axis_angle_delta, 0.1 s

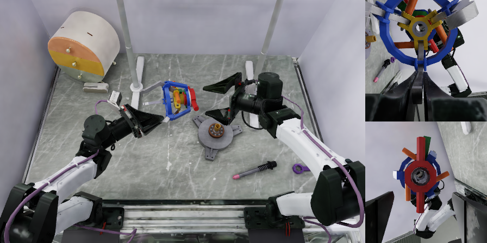R 315 -73 259, 48 81 -32, -37 -14 -92, 89. L 254 88 244, 58 -81 6, -13 -2 99, 9. Camera -175 42 954, 51 -4 -86, -1 -100 4

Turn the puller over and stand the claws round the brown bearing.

right position: 0.2 1.1 0.8; rotation: 0.81 -0.52 0.27 3.8; gripper: 9.0
left position: 0.1 0.0 0.1; rotation: 0.38 -0.43 0.82 0.4; gripper: 0.0
